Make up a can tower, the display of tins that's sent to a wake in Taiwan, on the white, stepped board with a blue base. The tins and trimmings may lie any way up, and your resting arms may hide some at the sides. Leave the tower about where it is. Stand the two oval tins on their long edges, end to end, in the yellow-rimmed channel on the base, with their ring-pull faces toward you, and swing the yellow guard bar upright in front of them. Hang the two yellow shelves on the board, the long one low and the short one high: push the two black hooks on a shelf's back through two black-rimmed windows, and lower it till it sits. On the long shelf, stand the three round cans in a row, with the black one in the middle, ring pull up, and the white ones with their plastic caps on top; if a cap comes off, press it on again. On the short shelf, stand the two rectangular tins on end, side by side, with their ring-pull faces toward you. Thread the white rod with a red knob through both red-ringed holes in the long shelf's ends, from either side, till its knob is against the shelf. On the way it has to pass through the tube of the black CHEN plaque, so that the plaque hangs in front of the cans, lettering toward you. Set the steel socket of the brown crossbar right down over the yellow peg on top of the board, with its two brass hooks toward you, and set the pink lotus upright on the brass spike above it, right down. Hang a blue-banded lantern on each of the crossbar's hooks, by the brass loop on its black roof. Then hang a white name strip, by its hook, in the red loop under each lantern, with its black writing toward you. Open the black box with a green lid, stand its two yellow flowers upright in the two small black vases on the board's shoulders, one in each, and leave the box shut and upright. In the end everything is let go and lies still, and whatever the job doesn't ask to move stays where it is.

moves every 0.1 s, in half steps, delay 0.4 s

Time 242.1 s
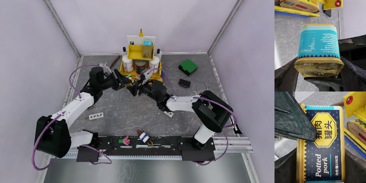C560 R482667360420504560558527577052 L480664361571538559554416490053

L502502496
L502502496
L502502496
L502502496
L502502496
L502502496
L502502496
L502502496
L502502496
R500502500501500498524 L502502496
R500502500501500498524
R500502500500500500523
L499496508
L498490514508496501490
L497488516508496501490
L497488516508496501490
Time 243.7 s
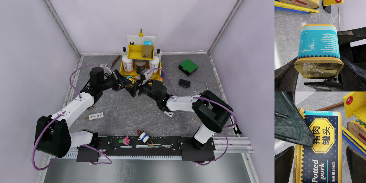C560 R482667360420503559558527577073 L481665359573539556553416491053

R500504500 L497488516508496501490
L497488516508496501490
L498488514506496501490
L499488513507498499490
L500488509507498499490
L501488507
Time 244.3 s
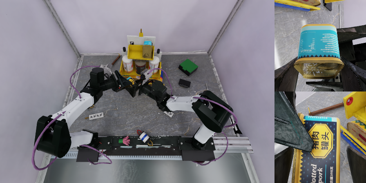C560 R482667360420503559558527577074 L481666359573540556553416492053

L500492504
L500494500
L500496500
L500496500
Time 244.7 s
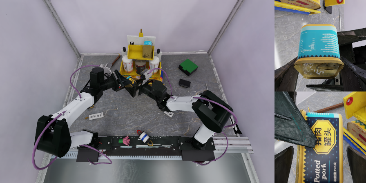C560 R482667360420503559558527577074 L481665360572539558553416490053

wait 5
R512504492496498494509
R524506486492496490509
R538482484491498491507
R550450485494500495500
R571410493493514515500 L498502499499500502490
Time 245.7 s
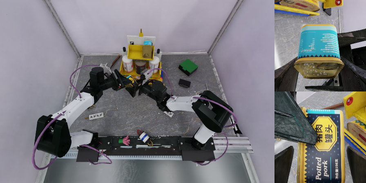C560 R482667360420503559558527577075 L481665361572538558553416490053

R587396497491528531500 L496506500498498504490
R610398490489538548500 L492500512503492517490
R627404487490542557500 L488496523508486530490
R648428483488544560500 L486474535515480544490
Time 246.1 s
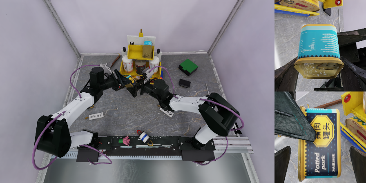C560 R486663359420506559559528576083 L481664361572538558553416490053

R658436481489546563500 L484462541519478555490
R666462478487544562500 L481436546524474563490
R667482474486542560500 L476420553528470570490
R664512477480540555500 L477408560529466572490
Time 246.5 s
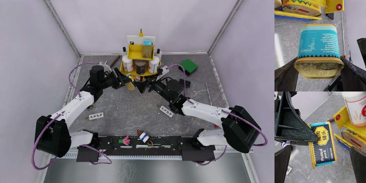C560 R500647356429492570562541567083 L480662364568540562558420488053

R658534479476540548500 L478406563531466573490
R642540481476534544500 L479414567533464572490
R628546483474530539500 L480420570535464573490
R601542486476522533500 L486434575539462566490
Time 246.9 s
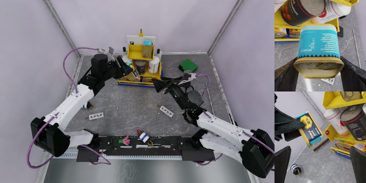C560 R524640352450478584560561552083 L482643372552539576576439479053

R578538487479514528500 L492438582542462558490
R557524490485512519500 L494486576535468553490
R549510494492512514500 L499520574530472546490
R526512496494506508500 L502544560521480536490
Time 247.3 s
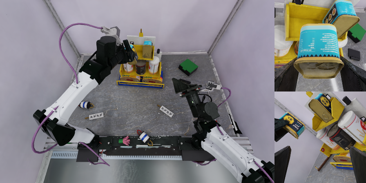C560 R548637348474470592552576540083 L485621382533531589591466478053

R513514499494502504500 L506554549514486528490
R501518503493498501500 L506564540503492517490
R497518501494498499500 L506566536497496507490
R497514501 L503554523497496503490
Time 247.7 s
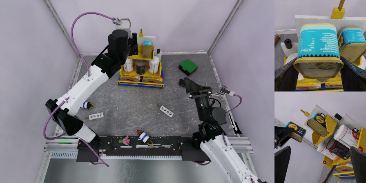C560 R559635346487468594546582535083 L487617392517522596598491485053

R497514501 L500544515495496502490
R497512501 L495534511497496503490
R498510499 L494530508497496503490
R498508499 L494530508497496503490
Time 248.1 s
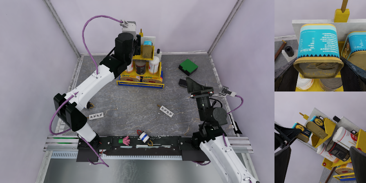C560 R560635346488468594546582533083 L489623397514519597599498486053

R498508499 L494530508497496503490
R497508501 L494530508497496503490
R499508502 L492526507497496503490
R499506502 L493516506
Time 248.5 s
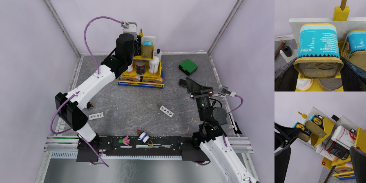C560 R560636346488470594546583532083 L489624398514519597599498486053

L493502501
L496494500
L496492498
L496494498
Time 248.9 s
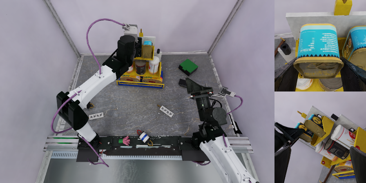C560 R560637346488470595546583532083 L489628398513521597599500486053

L496494498
L496494498
L499496497
L499496497
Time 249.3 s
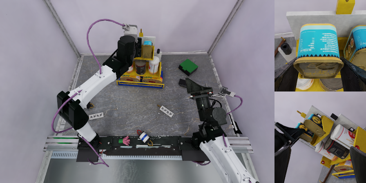C560 R560637346488470595546583532083 L489628399513521597599500487053

L499496497
L499496497
L499496497
L499496497
L499496497
L499496497
L499496497
L499496497
L499496497
L503504508
L506510516503502497490
L504524521
L502538525501500498490
L504534520
L509522515
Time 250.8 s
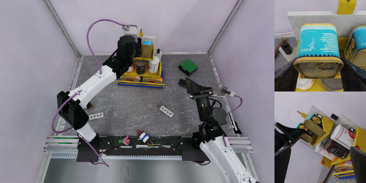C560 R560637346488470595546583532083 L489628399512521597599500487053

L514516513
L514518513
L512520512
L513522510
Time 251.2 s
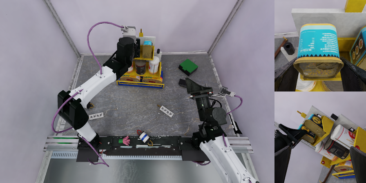C560 R560637346488470595546583532083 L487631401511520597599499489053

L513522510
L509518509
L507510503
L502498501
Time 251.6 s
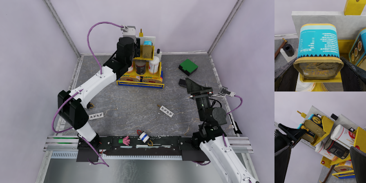C560 R560637346488470595546583532083 L487630401511519598599498489053

L498492499
L498492499
L498492499
L498492499
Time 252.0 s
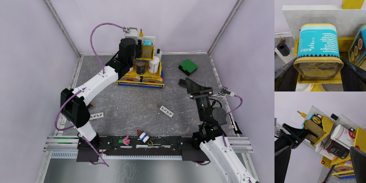C560 R560637346488470595546583532083 L489634402512521597599499488053

L498492499
L498492499
L498492499
L498492499
L498492499
L502500501501502503490
L504510502502502505490
L502518501499502506490
L500528500497502507490
L498534499494502508490
L499534497493502510490
L499528497496502509490
L498526499496502509490
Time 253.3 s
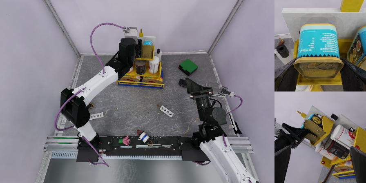C560 R560637346488470595546583532083 L489633403512520597599499488053

L498526499496502509490
L498524499496502509490
L501524498495502506490
L499522497495500506490
